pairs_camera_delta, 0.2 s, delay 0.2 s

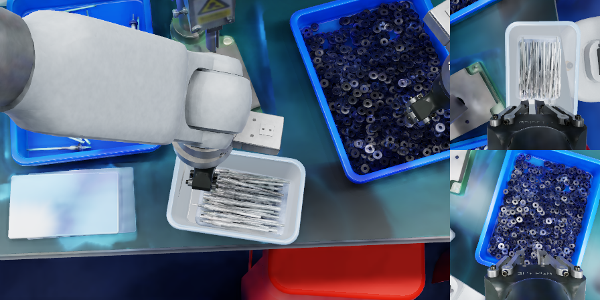R 276 -53 985, -8 18 98, 84 -52 17, 22. L -23 39 980, 0 30 95, -15 94 -30, 12. Camera 1015, 0 -30 -95

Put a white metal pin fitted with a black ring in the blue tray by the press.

R: position x=-6 y=-4 z=+7 rotation rx=+3.6 ry=-4.5 rz=-2.7 grip=-1 | L: position x=+20 y=+22 z=-4 rotation rx=+0.0 ry=+0.2 rz=+0.4 grip=-1
